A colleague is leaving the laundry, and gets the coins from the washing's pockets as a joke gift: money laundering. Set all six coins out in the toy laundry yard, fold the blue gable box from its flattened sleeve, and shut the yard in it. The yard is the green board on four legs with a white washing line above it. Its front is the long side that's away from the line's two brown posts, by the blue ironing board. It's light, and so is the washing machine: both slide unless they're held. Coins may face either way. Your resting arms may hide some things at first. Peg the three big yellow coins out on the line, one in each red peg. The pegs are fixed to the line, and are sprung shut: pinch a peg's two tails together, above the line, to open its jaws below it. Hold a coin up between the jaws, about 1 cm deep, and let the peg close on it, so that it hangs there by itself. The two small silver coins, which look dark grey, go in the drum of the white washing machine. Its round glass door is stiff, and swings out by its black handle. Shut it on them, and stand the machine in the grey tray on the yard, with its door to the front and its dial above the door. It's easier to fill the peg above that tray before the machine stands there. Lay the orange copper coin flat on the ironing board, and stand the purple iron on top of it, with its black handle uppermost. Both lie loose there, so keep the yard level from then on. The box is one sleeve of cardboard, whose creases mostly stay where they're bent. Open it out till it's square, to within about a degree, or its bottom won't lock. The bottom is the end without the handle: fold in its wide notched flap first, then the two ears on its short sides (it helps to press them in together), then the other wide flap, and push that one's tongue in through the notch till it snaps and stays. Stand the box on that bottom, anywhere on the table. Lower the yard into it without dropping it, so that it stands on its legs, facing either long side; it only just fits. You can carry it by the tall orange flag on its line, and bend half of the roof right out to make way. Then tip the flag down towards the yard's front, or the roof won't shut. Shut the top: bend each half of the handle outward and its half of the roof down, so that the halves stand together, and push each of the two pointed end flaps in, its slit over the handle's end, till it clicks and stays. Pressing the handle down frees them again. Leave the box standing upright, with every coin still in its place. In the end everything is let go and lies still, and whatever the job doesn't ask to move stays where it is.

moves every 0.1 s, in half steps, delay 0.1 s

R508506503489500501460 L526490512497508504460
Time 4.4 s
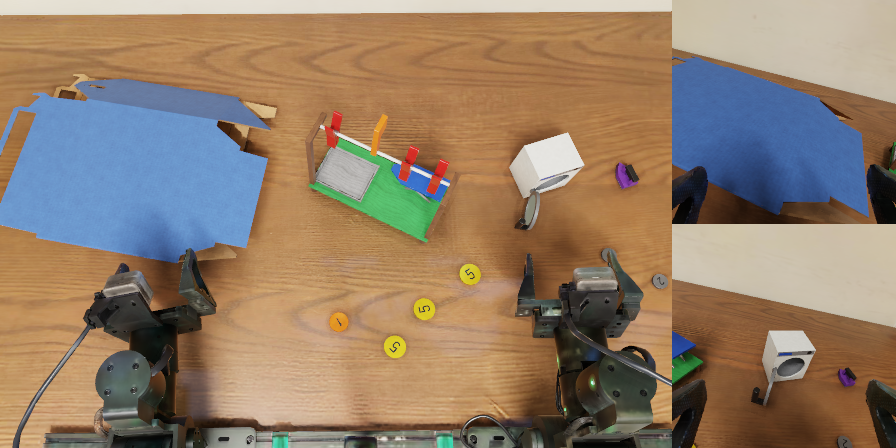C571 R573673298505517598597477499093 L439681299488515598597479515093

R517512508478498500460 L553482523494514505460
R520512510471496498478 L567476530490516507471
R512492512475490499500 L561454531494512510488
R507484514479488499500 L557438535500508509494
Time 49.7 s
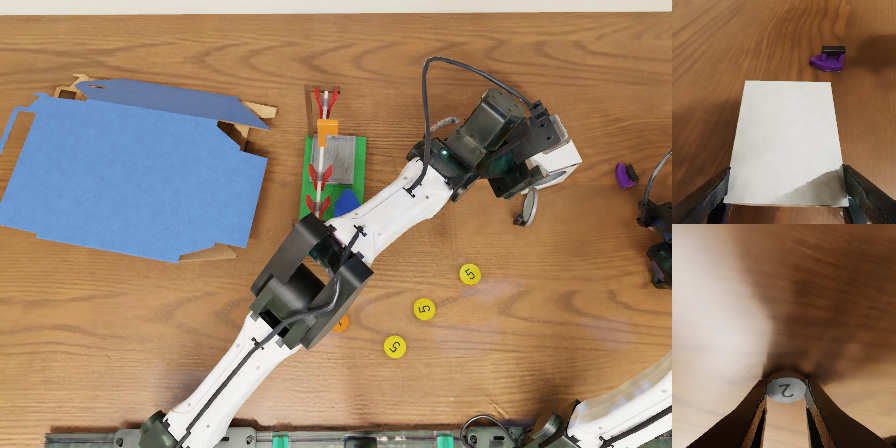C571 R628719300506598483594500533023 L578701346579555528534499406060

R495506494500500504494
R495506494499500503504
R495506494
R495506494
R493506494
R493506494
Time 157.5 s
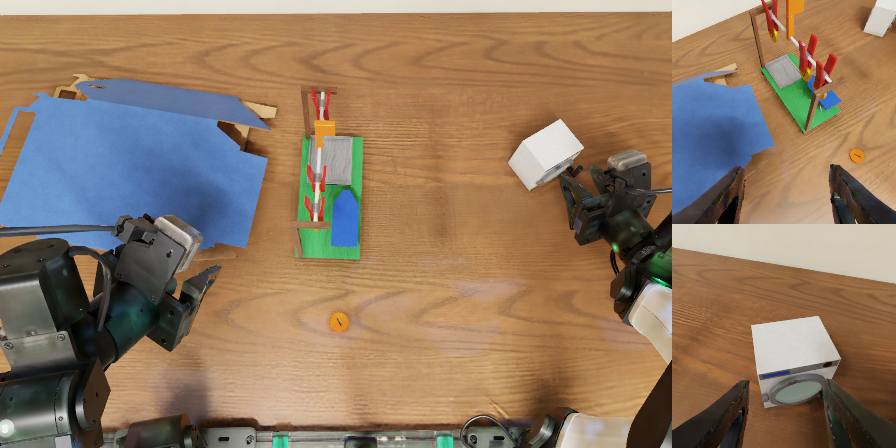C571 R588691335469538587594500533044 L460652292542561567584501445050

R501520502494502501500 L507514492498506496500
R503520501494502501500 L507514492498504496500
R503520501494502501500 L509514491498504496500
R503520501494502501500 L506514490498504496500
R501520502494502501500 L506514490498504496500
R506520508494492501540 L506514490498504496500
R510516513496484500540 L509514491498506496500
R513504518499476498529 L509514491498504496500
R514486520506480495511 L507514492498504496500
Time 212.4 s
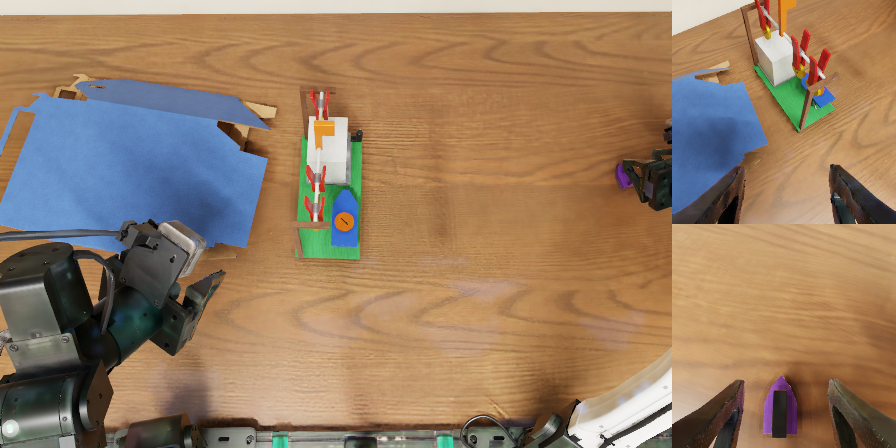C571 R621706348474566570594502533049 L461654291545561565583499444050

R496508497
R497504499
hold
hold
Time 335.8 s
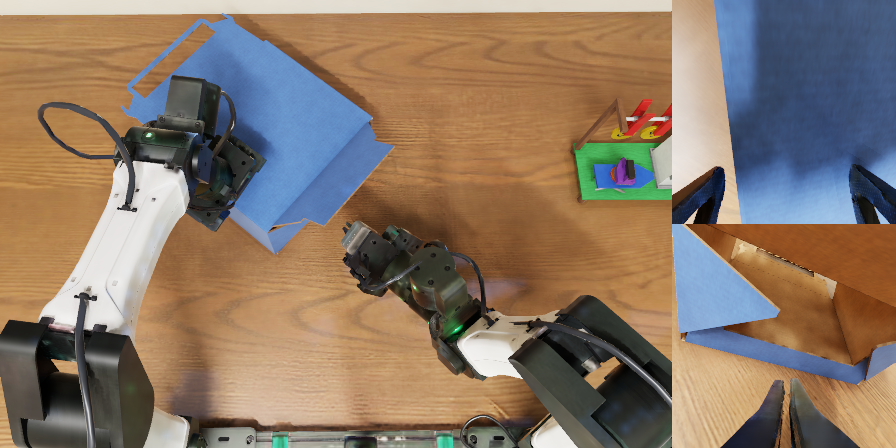C571 R504699316435534568558464573005 L463691328517595526558469576073

R524482486473502522500 L492528477488502503500
R526492485471502518500 L492528477488502503500
R530488488473504517500 L492528477488502503500
R517486490481502516500 L492528477488502503500
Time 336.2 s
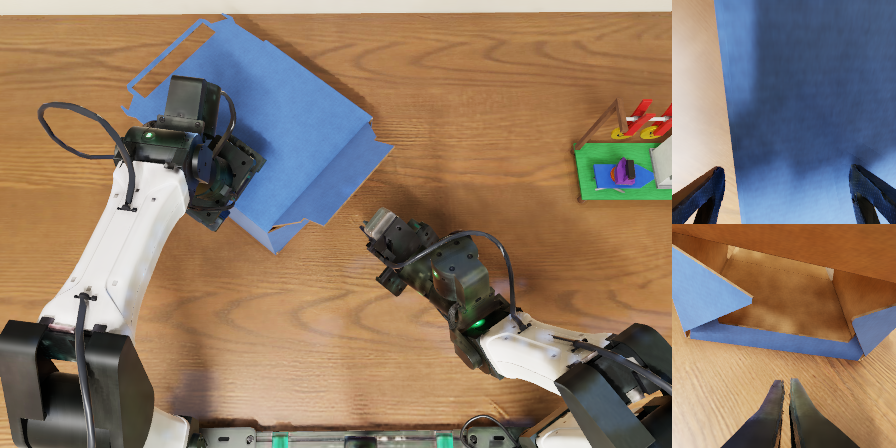C571 R510697316434539565563480575005 L463691328517595526558469576073

R513488490484502514500 L492528477488502503500
R513492490484502512500 L492528477488502503500
R515488490484502512500 L492528477488502503500
R514486493486502513500 L492528477488502503500
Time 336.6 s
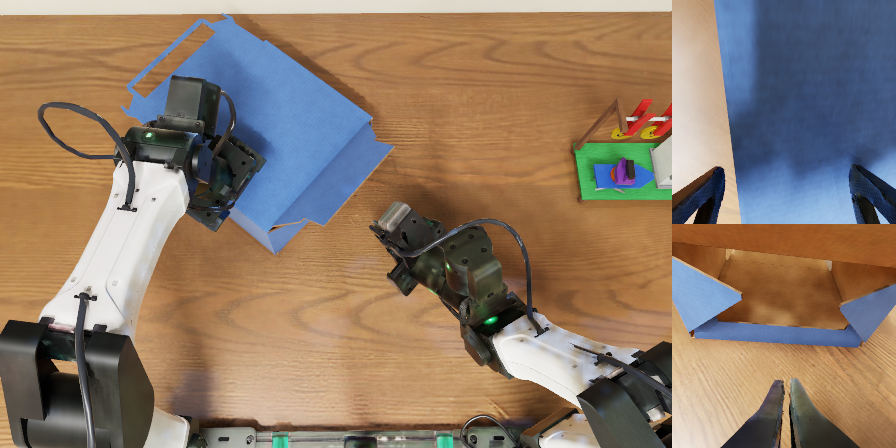C571 R513696315434541563565490575005 L463691328517595526558469576073

R513484494488502512500 L492528477488502503500
R511484495485502511500 L492528477488502503500
R506484495489502510500 L492528477488502503500
R500480500496500511500 L492528477488502503500
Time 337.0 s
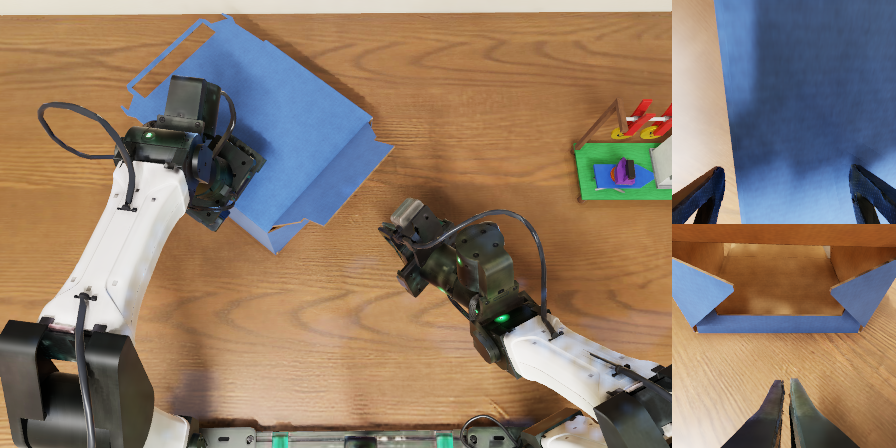C571 R516697315434544560566497575005 L463691328517595526558469576073

R496480502500500509500 L492528477488502503500
R496482502501500506500 L492528477488502503500
R495482503 L492528477488502503500
R495482503 L492528477488502503500
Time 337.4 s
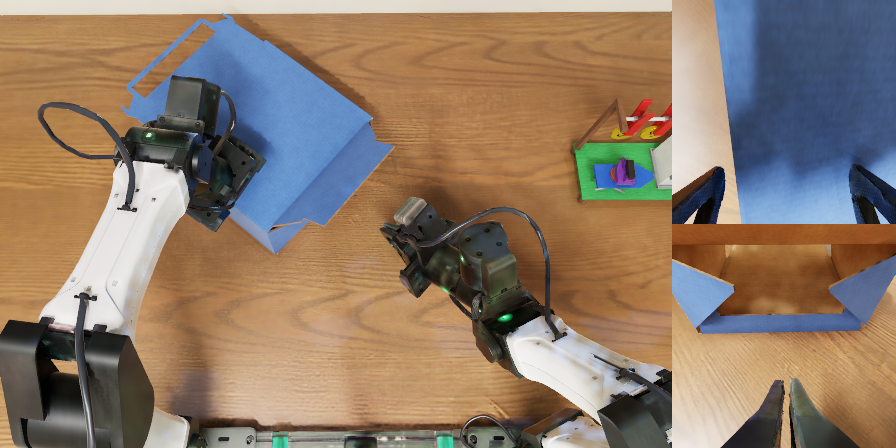C571 R516696314433544560566499575005 L463691328517595526558469576073

R495482503 L492528477488502503500
R495482503 L492528477488502503500
R495482503 L492528477488502503500
R495482503 L492528477488502503500
R496484502 L492528477488502503500
R496488502 L492528477488502503500
R497496499 L492528477488502503500
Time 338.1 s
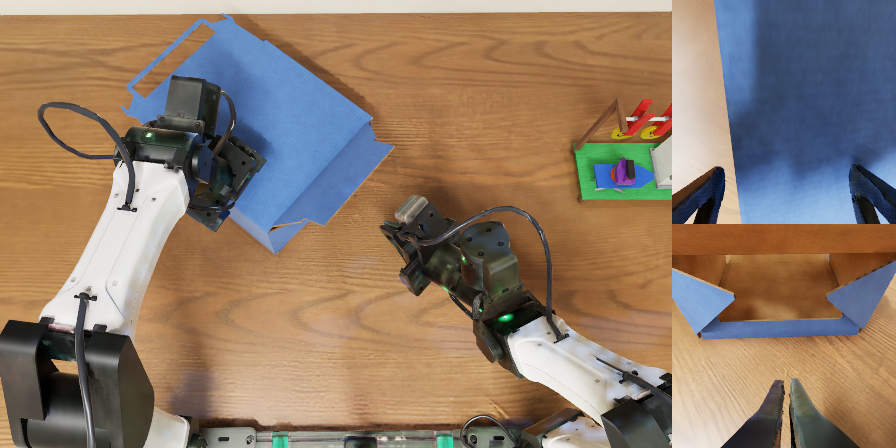C571 R516695315433543560567500574005 L463691328517595526558469576073

L492528477488502503500
L492528477488502503500
L492528477488502503500
L492528477488502503500
L490532474486502504500
L488536470484502503500
L488538470484502503500
L488536470484502503500
L488536470485502505500
L488536470485502505500
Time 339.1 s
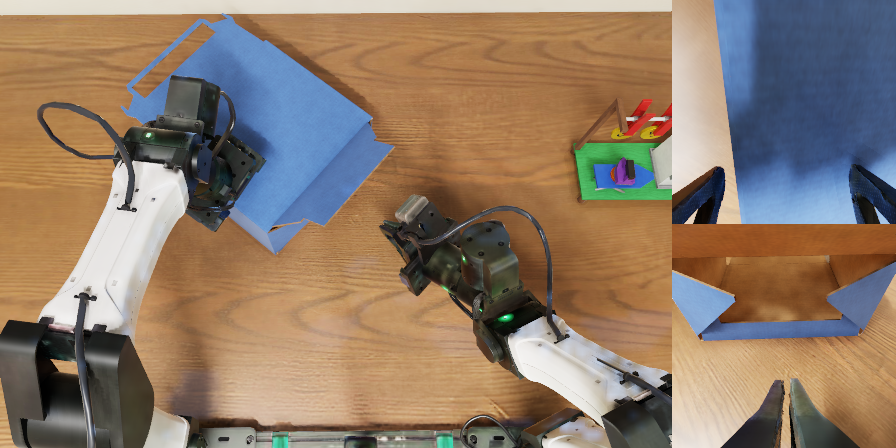C571 R516694315432542560567500574005 L463691328517595525558469576073

L488536470485502505500
L488538470485502505500
L488536470485502505500
L488536470485502505500
L488536470485502505500
R494462501490500489500 L488536470485502505500
R487424500481498478500 L488536470485502505500
R475378512485498474500 L488536470485502505500
R467366520491498471500 L488536470485502505500
R460394523489500468500 L488536470485502505500
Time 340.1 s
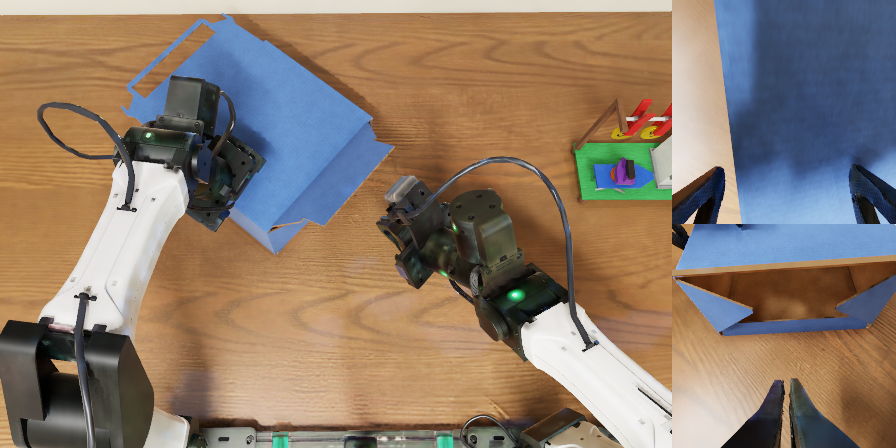C571 R513683313437560550565506575005 L463691328517595525558469576073

R454414529486500467500 L488536470485502505500
R449468537486502467500 L488536470485502505500
R450508539488504470500 L488536470485502505500
R460548532491504476500 L488536470485502505500
